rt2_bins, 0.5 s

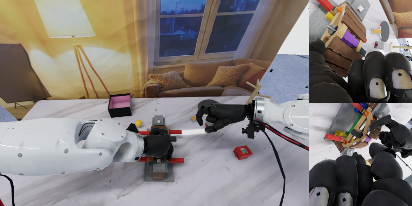R 442 -175 235, -37 66 -65, -93 -26 26, 21, tips -54 -115 189, -42 -143 198, -50 -116 104, -25 -109 113, -14 -106 107. L 431 -18 160, 63 -2 -78, -4 -100 -1, 65, tips -41 97 214, -24 172 218, -23 116 122, -2 109 119, 11 106 112. Camera 164 -9 619, 72 1 -69, 0 -100 -2

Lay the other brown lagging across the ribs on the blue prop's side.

0 128 128 128 128 128 128 194 128 128 128 128 128 128 128 128 128 128 128 128 128 128 128 129 127 125 129 130 130 193 128 128 128 128 128 128 128 128 128 128 128 128 128 128 128
